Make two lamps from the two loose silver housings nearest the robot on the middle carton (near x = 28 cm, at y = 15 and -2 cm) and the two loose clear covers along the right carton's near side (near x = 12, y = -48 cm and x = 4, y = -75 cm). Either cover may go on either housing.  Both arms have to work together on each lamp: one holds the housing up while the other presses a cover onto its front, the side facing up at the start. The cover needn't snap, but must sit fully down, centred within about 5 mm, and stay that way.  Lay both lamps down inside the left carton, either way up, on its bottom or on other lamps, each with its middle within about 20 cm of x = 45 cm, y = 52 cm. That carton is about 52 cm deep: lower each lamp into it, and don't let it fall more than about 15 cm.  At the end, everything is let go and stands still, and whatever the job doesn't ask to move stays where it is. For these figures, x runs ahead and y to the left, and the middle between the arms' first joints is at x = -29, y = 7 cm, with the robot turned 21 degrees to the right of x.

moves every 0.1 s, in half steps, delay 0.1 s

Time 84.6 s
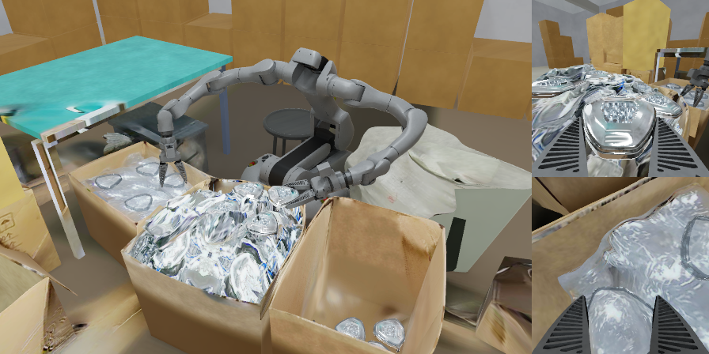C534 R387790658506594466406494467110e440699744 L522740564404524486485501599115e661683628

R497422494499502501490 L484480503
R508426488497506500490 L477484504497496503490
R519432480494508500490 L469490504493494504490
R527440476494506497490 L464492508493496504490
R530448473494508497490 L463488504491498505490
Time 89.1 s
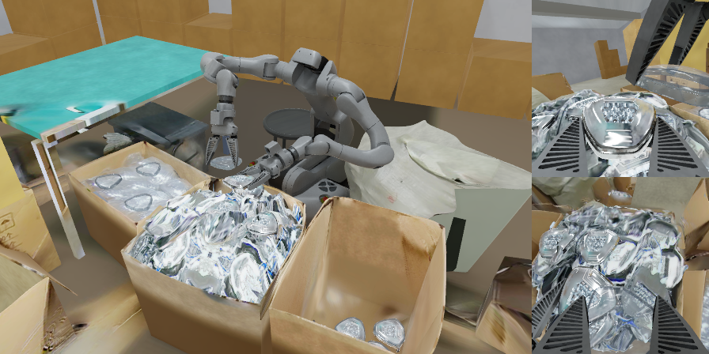C534 R459715584490584447405507529110e441662701 L480730574420516442446520581115e630720614

R538482455506510497490e537440451
R545460443503510500490
R529476463
R526496472500504500490
R524506473501506499490e528468475
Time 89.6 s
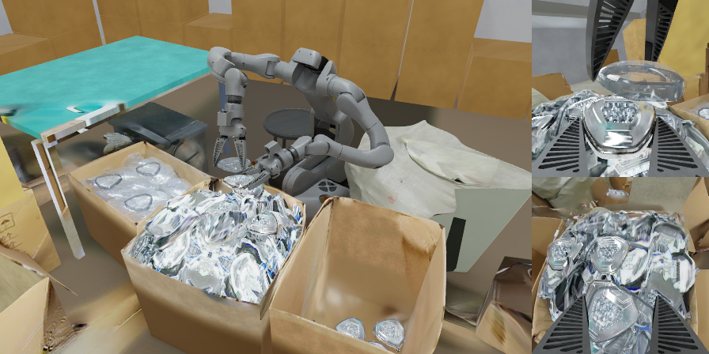C534 R467711574488586450407508536110e449654690 L480730574420516443446520582114e630720614

R527508473504506499490e533460473
R517488477
R512500486
R506516492 Le498508507
R503520494e506480503 Le498510507
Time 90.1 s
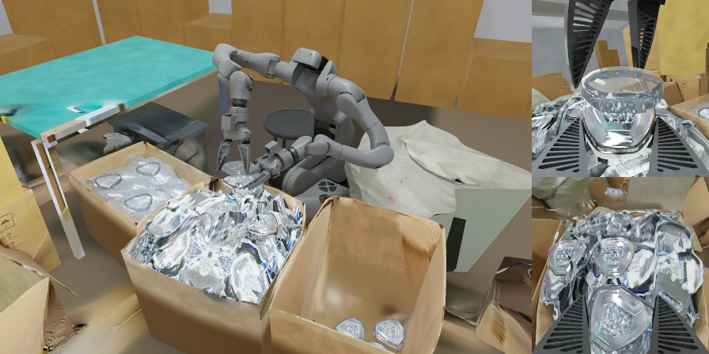C534 R471713569487587452408508539110e454649686 L480730574420516443446520581114e630720614

R502518496e504476504
R506500492
R507504496
R503510500
R501512499e501490501
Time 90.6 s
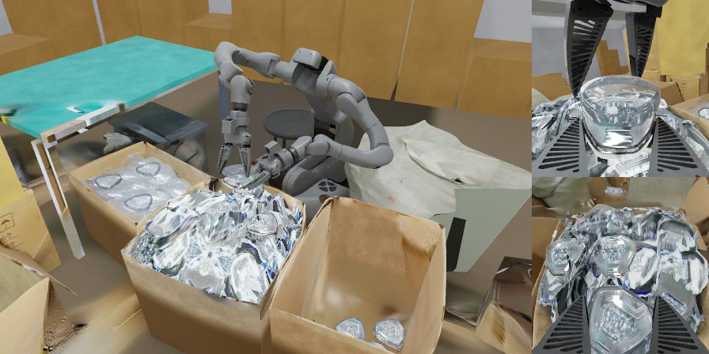C534 R471716568487587452408508539110e455647686 L480730574420516443446520582114e630721615

R501516499e503490503
R506502497
R506500500
R504502502
R504502502
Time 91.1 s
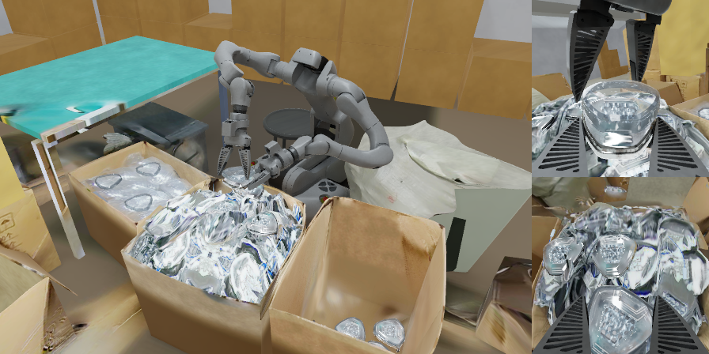C534 R471718568487587452408507539110e455646686 L480730574420516443446520582114e630721615

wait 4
R499502499
R500504497
R500510494500500503490
R499514493498500504490
R496516493
R497516494500498503490
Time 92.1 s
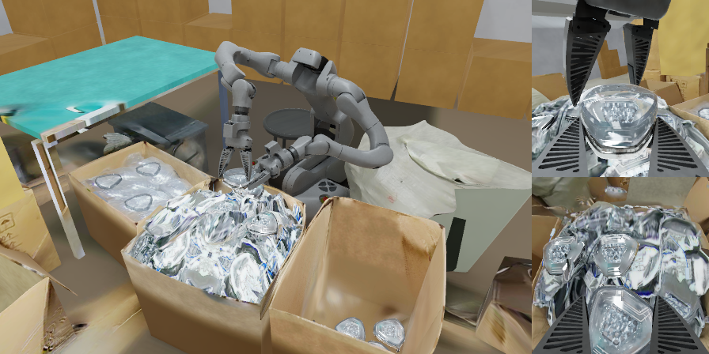C534 R472720567486586452408507539110e456646685 L480730574420516443446520582114e630722615

R496514496
R496514496
R496510498
R500510497e503494500
R499512496e504496499
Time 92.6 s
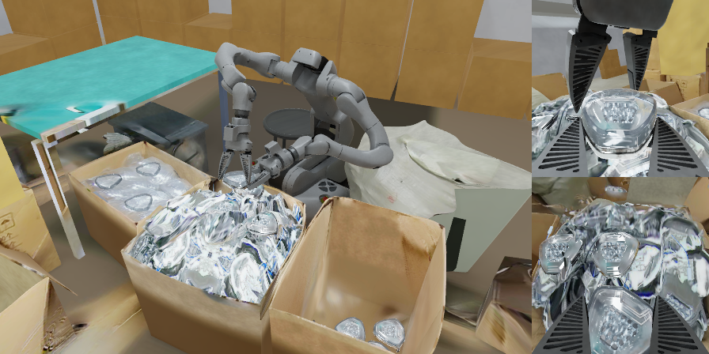C534 R472723566485586452408506538110e456648685 L480730574420516443446520582114e630722615

R500506497
R500506497
R500506497
R500506497
R499506499
R499504499
R499504499
R499504499
R499504499
R499504499
R499504499
R499502499499500501514
R500502500499500501511
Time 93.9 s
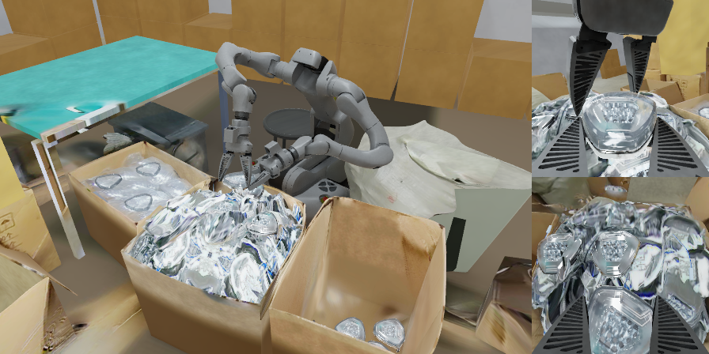C534 R472724566485586452408506539110e456647685 L480730574420516442446520581114e630722615

R500492503500500500509
R494482505
R491454514
R488434519
R489444515
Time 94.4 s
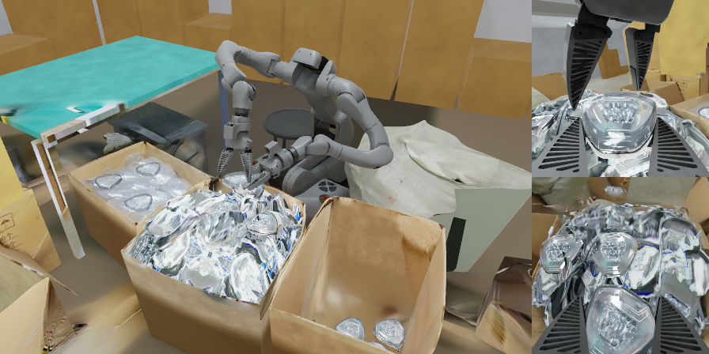C534 R471719568485586452408506538119e455645687 L480730574420516443446520581114e630721615

R477462529494498497500 L516498494502498496490
R464472546492498494500 L532496487503494494490
R451472553490498495500 L539504486506494492490
R448474553490500495500 L551506481508494490490
R446480554492500494500 L565504476509490489490e533492522
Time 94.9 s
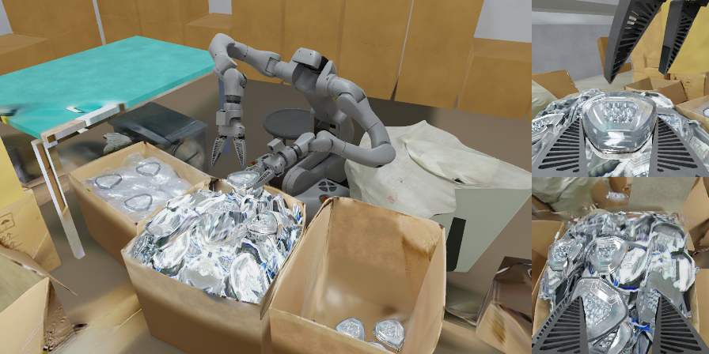C534 R465711577489585448407511536119e448641699 L486727571422519440443519580114e633720616

R445484555490498492500 L569508478511490488490e531500529
R458490543493498495500 L549512488508494490490
R459490545493500495500 L549510488508494490490
R455488551493498495500 L560504480511492488490
R447486558492498494500 L568502477511490488490e512512522
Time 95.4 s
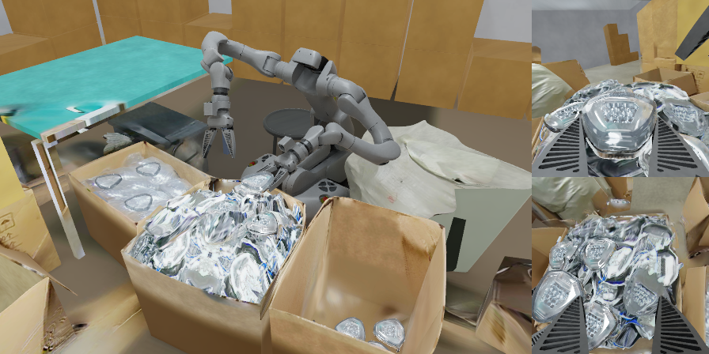C534 R455708589495581442408518533119e439644717 L500725565429529436439519577114e640718620

R461490543493500495500e481532557 L548506484506492492490e505516520
R461490543493500495500e486536556 L548506484506494492490
R456494553493498495500 L559500479509492489490
R449492560492498494500 L566500475511490488490
R462492545493498495500 L548498478506492492490e525458491
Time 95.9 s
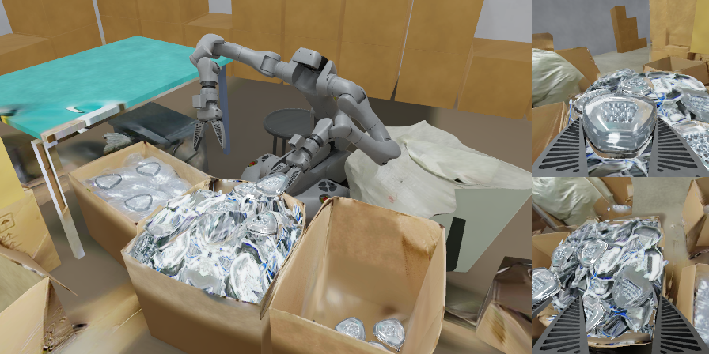C534 R444705601500577437408525530119e436651733 L515723559436538433434518573114e643717623

R462492545493500495500 L551498476506492492490e539436489
R459490550493498495500 L562500476509492489490
R450488558492498494500 L570500470508490488490
R461492543493500495500 L551504479506492489490e533436500
R458494543495500494500 L552506480508492490490e538422503
